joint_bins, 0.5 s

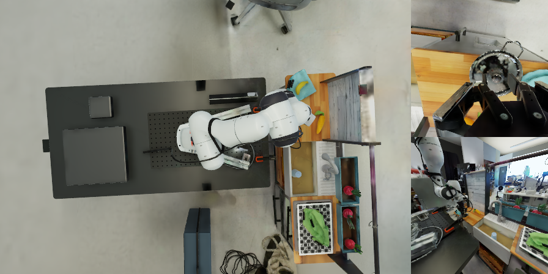R joints 17 50 -1 -126 9 183 -3, 495 130 50, 10 2 -99, -17 99 0, 39. Camera 12 62 2009, -1 -3 -100, 100 -1 -1

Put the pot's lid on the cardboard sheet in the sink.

128 128 128 128 128 128 128 0
